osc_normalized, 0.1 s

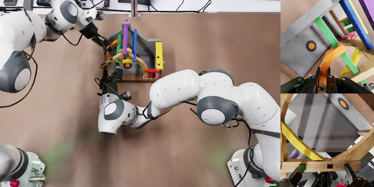R 450 125 179, 100 0 -4, -3 70 -72, 88. L 546 141 195, -23 -59 -77, -60 -54 59, 14. Camera -188 0 1147, 45 -2 -89, -1 -100 1

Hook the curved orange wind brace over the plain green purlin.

[0.000, 0.000, 0.000, 0.000, 0.000, 0.000, -1.00, 0.000, 0.000, 0.000, 0.000, 0.000, 0.000, 0.99]
